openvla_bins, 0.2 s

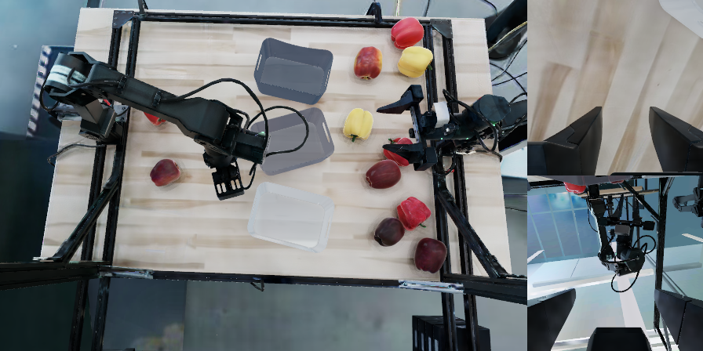R 262 -102 780, -100 3 -9, 6 95 -31, 80. L -95 -12 861, -1 37 93, 28 90 -35, 30. Camera 959, 0 -21 -98

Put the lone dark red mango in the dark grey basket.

128 128 128 128 128 128 255 106 124 130 129 114 117 95
